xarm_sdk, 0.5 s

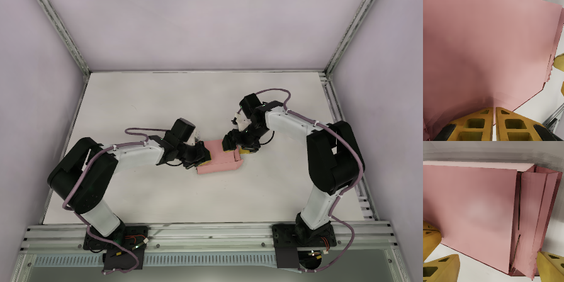R 290 -90 64, -9 46 -89, 14 -87 -47, 61. L 260 4 52, 11 -67 -74, 13 -73 68, 0. Camera -112 -3 852, 49 -1 -87, -1 -100 0
right.set_servo_cartesian([289.6, -90.2, 63.7, -152.3, 0.8, 9.2])
right.set_gripper_position(560)
left.set_servo_cartesian([259.9, 3.7, 51.6, 137.5, 0.2, 9.8])
left.set_gripper_position(0)

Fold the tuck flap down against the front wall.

right.set_servo_cartesian([292.0, -87.5, 57.0, -152.0, 0.1, 10.0])
right.set_gripper_position(564)
left.set_servo_cartesian([258.6, 5.5, 44.8, 138.9, 0.9, 9.8])
